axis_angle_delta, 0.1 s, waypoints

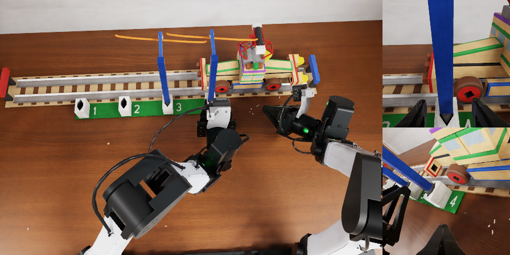R 393 -199 105, 60 73 -32, 45 -64 -62, 0. L 419 -54 104, 99 0 -16, 0 -100 0, 40. Camera 29 22 899, 37 -1 -93, -4 -100 0

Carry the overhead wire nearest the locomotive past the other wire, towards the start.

right position: 0.0 0.0 0.0; rotation: -0.40 0.85 -0.34 0.3
left position: 3.3 -0.3 -1.1; rotation: 0.34 0.00 -0.94 1.3; gripper: 4.1
